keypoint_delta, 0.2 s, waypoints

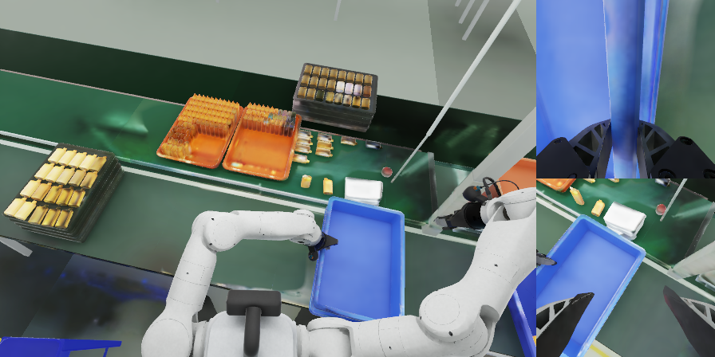R 570 828 439, -13 90 41, 95 0 31, 82. L 260 1152 464, 48 87 7, -86 46 22, 18. Camera 1285, 2 82 57, 100 -3 0

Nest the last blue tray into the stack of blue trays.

R500500500500499500500499500 L500504500515492496485508504
